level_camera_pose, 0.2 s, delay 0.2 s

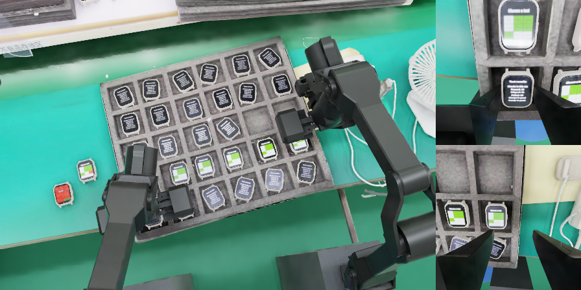R 207 909 278, -1 100 0, 96 1 27, 45. L -143 971 103, 0 100 0, 96 0 27, 35. Camera 1012, 0 97 26, 100 0 0
R552727319499600500596501527045 L464743276500600500596500527035

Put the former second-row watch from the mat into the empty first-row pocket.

R552727319499600500596501527046 L464744276500600501596500527029
